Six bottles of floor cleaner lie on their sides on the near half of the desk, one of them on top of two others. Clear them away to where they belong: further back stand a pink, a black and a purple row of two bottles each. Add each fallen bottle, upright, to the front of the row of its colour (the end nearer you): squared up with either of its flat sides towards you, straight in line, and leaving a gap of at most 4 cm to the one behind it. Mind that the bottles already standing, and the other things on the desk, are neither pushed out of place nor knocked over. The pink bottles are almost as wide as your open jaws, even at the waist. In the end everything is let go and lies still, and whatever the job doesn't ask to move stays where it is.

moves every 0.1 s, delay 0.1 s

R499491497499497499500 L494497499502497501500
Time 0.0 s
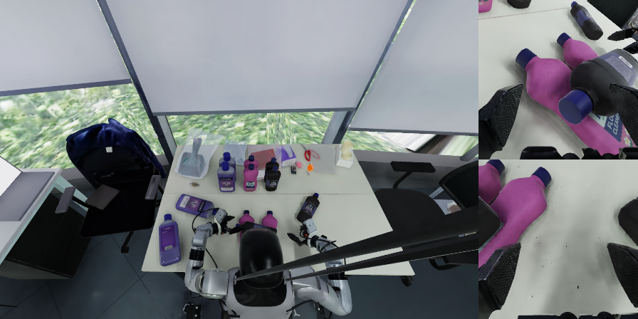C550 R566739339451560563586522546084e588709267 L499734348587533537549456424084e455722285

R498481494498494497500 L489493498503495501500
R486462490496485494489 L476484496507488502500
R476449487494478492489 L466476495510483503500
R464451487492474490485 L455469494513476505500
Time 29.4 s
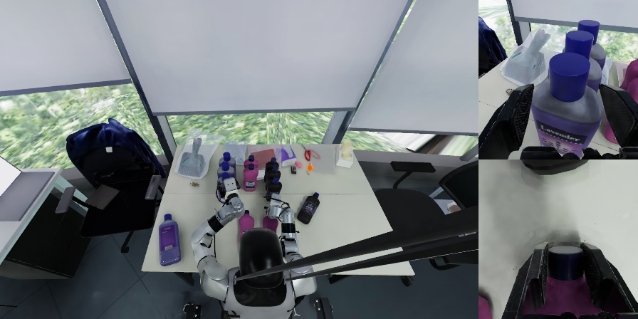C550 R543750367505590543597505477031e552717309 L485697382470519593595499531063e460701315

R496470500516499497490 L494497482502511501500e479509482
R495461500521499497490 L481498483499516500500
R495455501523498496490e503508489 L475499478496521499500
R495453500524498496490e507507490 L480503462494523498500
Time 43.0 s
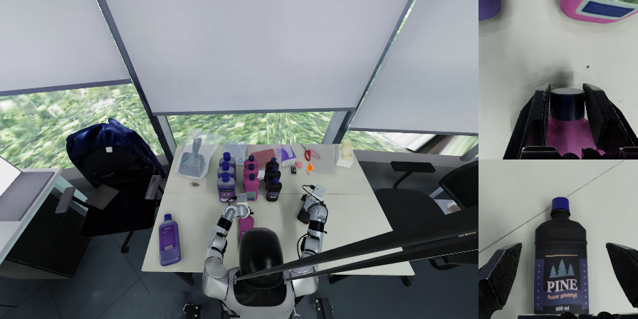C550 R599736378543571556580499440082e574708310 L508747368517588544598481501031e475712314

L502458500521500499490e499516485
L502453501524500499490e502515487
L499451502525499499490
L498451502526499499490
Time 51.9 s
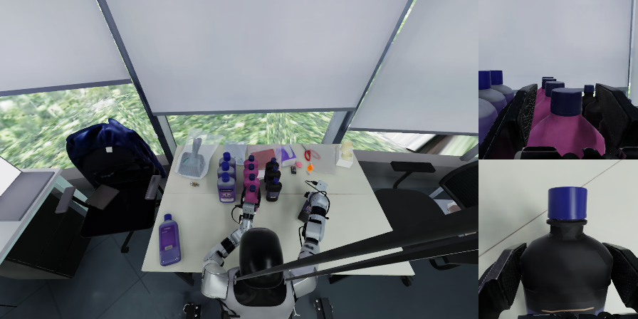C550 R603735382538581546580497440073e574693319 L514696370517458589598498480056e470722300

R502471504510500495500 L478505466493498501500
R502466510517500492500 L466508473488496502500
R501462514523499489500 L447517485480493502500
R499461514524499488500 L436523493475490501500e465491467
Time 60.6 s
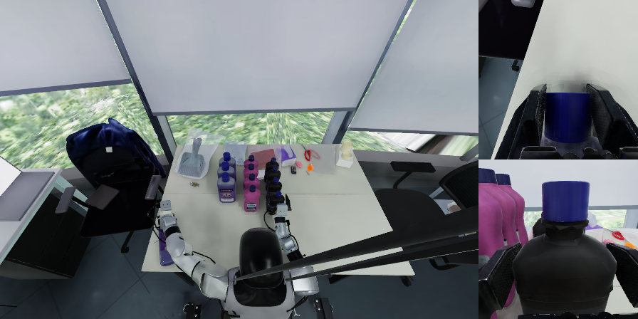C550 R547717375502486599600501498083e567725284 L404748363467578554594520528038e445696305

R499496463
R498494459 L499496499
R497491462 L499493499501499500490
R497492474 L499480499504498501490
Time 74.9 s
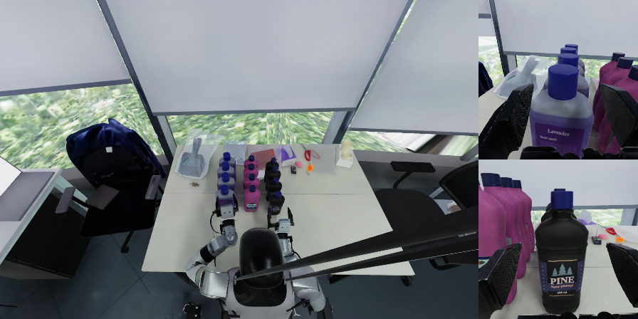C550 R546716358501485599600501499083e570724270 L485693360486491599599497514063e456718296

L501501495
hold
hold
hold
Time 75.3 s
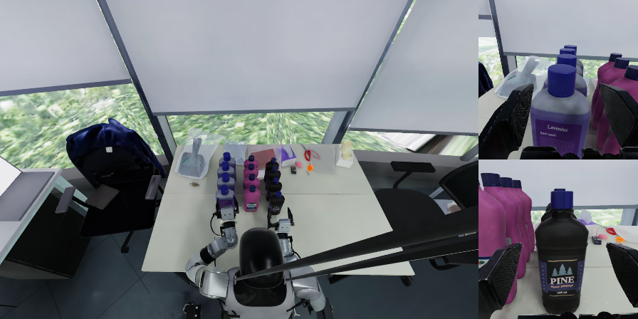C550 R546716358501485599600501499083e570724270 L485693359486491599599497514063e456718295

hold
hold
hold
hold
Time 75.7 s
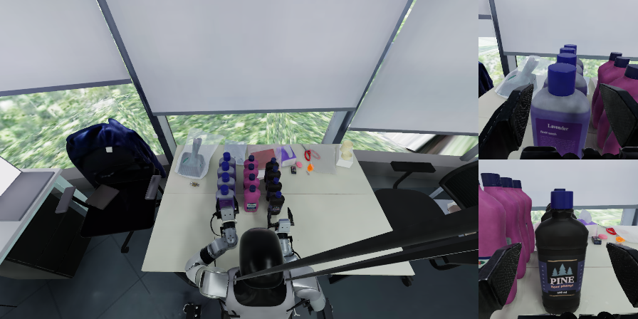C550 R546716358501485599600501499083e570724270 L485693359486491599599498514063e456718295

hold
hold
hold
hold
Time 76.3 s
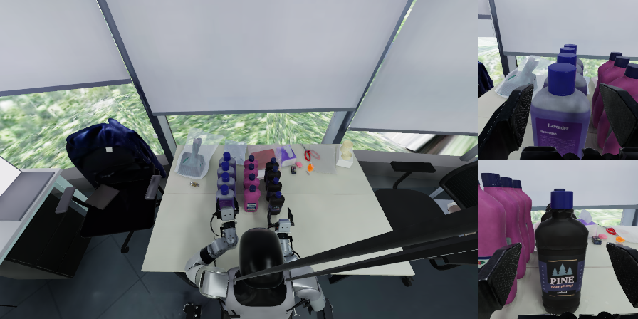C550 R546716358501485599600501499083e570724270 L485693359486491599599498514063e456718295

done
